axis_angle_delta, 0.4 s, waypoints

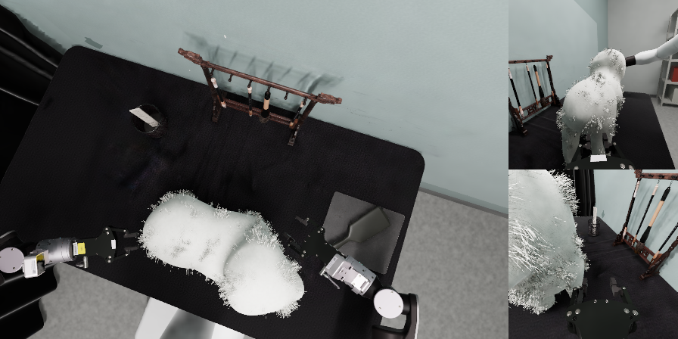R 514 -168 184, 27 91 -32, 96 -27 5, 44. L 340 210 182, 44 -89 -15, -90 -44 -5, 24. Camera 570 -37 972, 6 2 -100, 35 -94 0

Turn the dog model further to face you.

right position: 3.5 3.5 0.0; rotation: -0.74 0.28 0.61 4.9; gripper: 5.3
left position: -4.0 -4.2 -0.1; rotation: -0.55 -0.25 0.80 4.8; gripper: 1.5
